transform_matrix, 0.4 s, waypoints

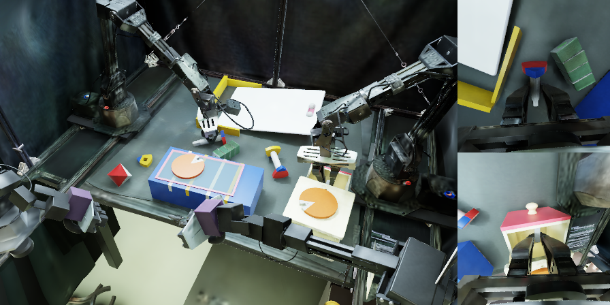R -103 -298 76, 0 -21 -98, -6 -98 21, 11. L 13 110 17, 8 -13 -99, -86 -51 0, 17. Camera -799 -279 800, 68 27 -68, 37 -93 0
right matrix: 0.998 -0.064 -0.001 -0.103 -0.063 -0.975 -0.211 -0.298 0.013 0.211 -0.977 0.076; gripper: 0.011
left matrix: 0.508 -0.857 0.084 0.013 -0.847 -0.515 -0.134 0.110 0.158 -0.003 -0.987 0.017; gripper: 0.017

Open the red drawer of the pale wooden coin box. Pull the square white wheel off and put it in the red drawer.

right matrix: 0.998 -0.057 -0.001 -0.105 -0.056 -0.975 -0.216 -0.303 0.011 0.216 -0.976 0.064; gripper: 0.000
left matrix: 0.507 -0.859 0.075 0.011 -0.849 -0.512 -0.128 0.114 0.148 0.001 -0.989 0.013; gripper: 0.040
